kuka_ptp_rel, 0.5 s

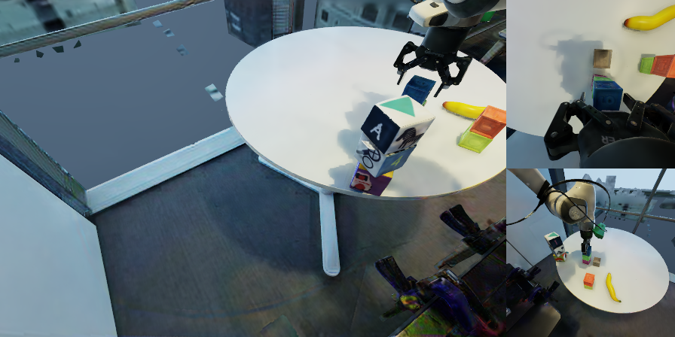R joints -31 26 9 -117 -6 142 -125, 554 -225 139, 0 0 -100, -95 -31 0, 88. Camera 275 413 539, 56 -27 -78, -50 -86 -6

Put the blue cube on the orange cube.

PTP_REL {A1 0.27, A2 -0.13, A3 -0.28, A4 -0.15, A5 0.21, A6 0.03, A7 -0.15}
GRIP(88.3)
